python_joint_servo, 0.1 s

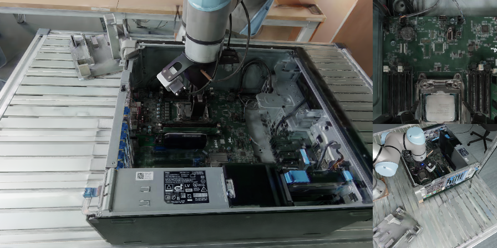R joints 60 -97 144 -138 -89 62, 340 -40 38, 1 0 -100, 100 -2 1, 60. Camera 753 -122 494, -62 10 -78, 6 99 8
arm.servo_j([1.051, -1.686, 2.513, -2.402, -1.557, 1.090])
arm.gripper.move(0.060)

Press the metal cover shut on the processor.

arm.servo_j([1.052, -1.676, 2.519, -2.415, -1.557, 1.092])
